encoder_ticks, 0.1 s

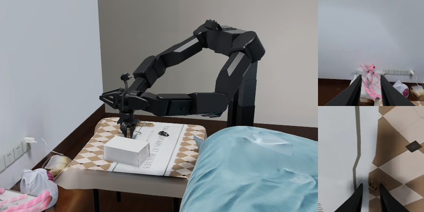R joints -62 6 92 -42 -66 17 66, 527 -40 13, 0 -1 -100, 86 -52 1, 26. L joints 55 -26 -9 45 32 -41 -10, 711 299 360, 87 -50 5, -50 -87 0, 30. Camera 977 1693 832, -32 -88 -34, -94 34 0
1346,2119,3090,1567,1301,2240,2794,26,2671,1757,1940,2561,2407,1581,1931,30

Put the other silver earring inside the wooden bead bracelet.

1348,2123,3090,1562,1301,2239,2794,21,2671,1757,1940,2561,2407,1581,1931,30
